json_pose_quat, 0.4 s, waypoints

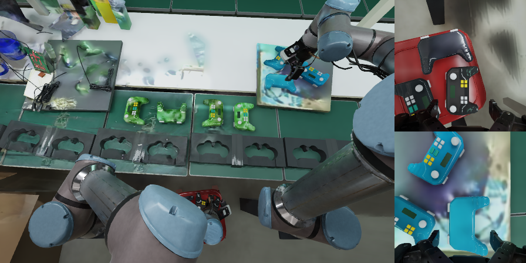R 595 -400 119, 1 4 -100, -99 14 0, 88. L 7 -58 -204, 16 -2 -99, 97 -20 16, 87. Camera 85 0 757, 33 0 -94, 0 -100 0
{"right": {"position": [0.595, -0.400, 0.119], "rotation": [0.016, -0.656, 0.754, 0.014], "gripper": 0.088}, "left": {"position": [0.007, -0.058, -0.204], "rotation": [0.057, 0.774, 0.628, 0.055], "gripper": 0.087}}

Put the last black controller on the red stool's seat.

{"right": {"rotation": [0.016, -0.657, 0.754, 0.015], "gripper": 0.087}, "left": {"position": [0.007, -0.059, -0.202], "rotation": [0.057, 0.774, 0.628, 0.054]}}
